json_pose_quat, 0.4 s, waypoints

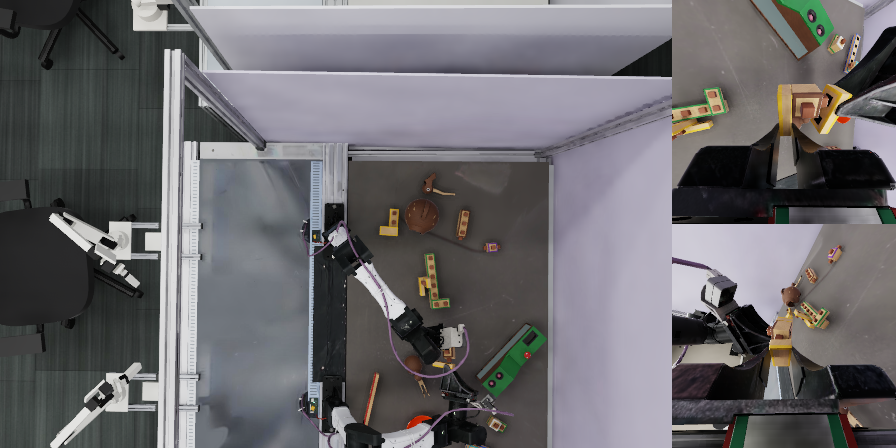R 374 -123 229, 11 99 -11, 45 -15 -88, 31. L 332 -57 199, 65 -32 -69, -2 -92 40, 15. Camera 56 289 2009, -3 2 -100, 100 1 -3
{"right": {"position": [0.374, -0.123, 0.229], "rotation": [0.637, -0.734, -0.137, -0.193], "gripper": 0.031}, "left": {"position": [0.332, -0.057, 0.199], "rotation": [0.194, 0.918, 0.059, 0.341], "gripper": 0.015}}

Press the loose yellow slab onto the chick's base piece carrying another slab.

{"right": {"position": [0.374, -0.118, 0.228], "rotation": [0.641, -0.731, -0.136, -0.189], "gripper": 0.000}, "left": {"rotation": [0.195, 0.917, 0.059, 0.342], "gripper": 0.000}}
